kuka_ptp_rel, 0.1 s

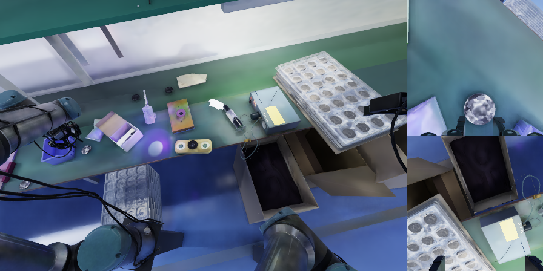R joints 44 -126 111 -95 -69 -41, 376 -370 404, 47 3 -88, 2 100 5, 88. L joints 125 -73 110 -126 -90 -27, 363 719 75, 0 0 -100, -88 47 0, 34. Camera 77 -6 749, 49 14 -86, 14 -99 -8

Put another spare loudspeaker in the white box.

L: PTP_REL {A1 0.05, A2 0.43, A3 0.42, A4 -0.86, A5 0.00, A6 0.05}
